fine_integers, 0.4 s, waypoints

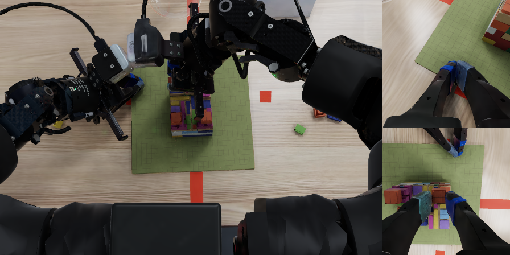R 291 28 84, -1 40 -92, 100 2 0, 14. L 314 85 13, 38 -70 -61, -88 -48 0, 0. Camera -15 -2 849, 29 1 -96, -3 -100 -1
29094,2777,8449,-19783,-20076,-4085,1424,31446,8541,1300,21248,-12679,10480,0

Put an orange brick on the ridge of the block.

29243,2836,7518,-19736,-20120,-4054,0,31442,8524,1296,21237,-12723,10543,0
